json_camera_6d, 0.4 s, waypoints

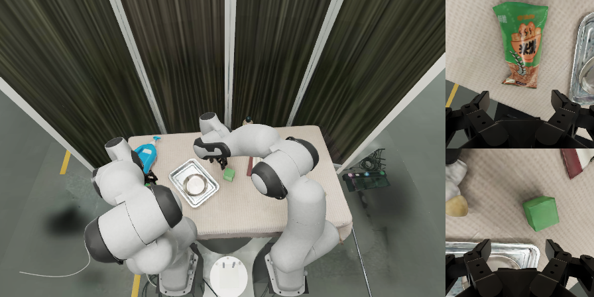R -29 85 1265, 11 70 71, 74 42 -53, 74. L -366 205 1134, 15 70 70, 82 -48 30, 85. Camera 1224, -1 -53 -85
{"right": {"position": [-0.029, 0.085, 1.265], "rotation": [0.667, -0.583, 0.465, 0.736, 0.420, -0.530], "gripper": 0.074}, "left": {"position": [-0.366, 0.205, 1.134], "rotation": [-0.547, -0.527, 0.651, 0.823, -0.482, 0.302], "gripper": 0.085}}

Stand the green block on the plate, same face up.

{"right": {"position": [0.023, 0.101, 1.249], "rotation": [0.422, -0.759, 0.496, 0.906, 0.335, -0.258], "gripper": 0.074}, "left": {"position": [-0.366, 0.205, 1.134], "rotation": [-0.553, -0.526, 0.646, 0.819, -0.486, 0.305], "gripper": 0.085}}
